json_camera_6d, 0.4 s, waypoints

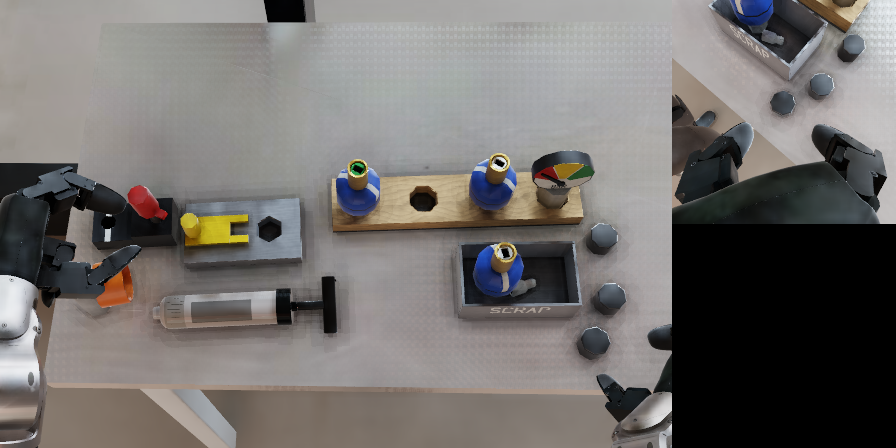R 287 132 817, -32 -8 94, 78 -59 22, 54, tips -14 50 130, -16 114 128, -47 42 59. L -190 4 746, 82 -10 57, -36 -86 37, 36, tips 8 61 125, 9 106 132, 45 42 56. Camera 865, -3 -39 -92
{"right": {"position": [0.287, 0.132, 0.817], "rotation": [-0.538, -0.804, -0.252, 0.778, -0.589, 0.217], "gripper": 0.054, "thumb": [-0.014, 0.050, 0.130], "index": [-0.016, 0.114, 0.128], "middle": [-0.047, 0.042, 0.059]}, "left": {"position": [-0.190, 0.004, 0.746], "rotation": [-0.454, 0.503, 0.736, -0.359, -0.859, 0.366], "gripper": 0.036, "thumb": [0.008, 0.061, 0.125], "index": [0.009, 0.106, 0.132], "middle": [0.045, 0.042, 0.056]}}

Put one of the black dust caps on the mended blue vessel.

{"right": {"position": [0.286, 0.132, 0.817], "rotation": [-0.535, -0.806, -0.252, 0.779, -0.586, 0.221], "gripper": 0.051, "thumb": [-0.014, 0.050, 0.130], "index": [-0.016, 0.115, 0.128], "middle": [-0.047, 0.042, 0.059]}, "left": {"position": [-0.206, 0.011, 0.742], "rotation": [-0.424, 0.526, 0.737, -0.402, -0.839, 0.367], "gripper": 0.042, "thumb": [0.008, 0.062, 0.125], "index": [0.009, 0.105, 0.132], "middle": [0.045, 0.042, 0.056]}}
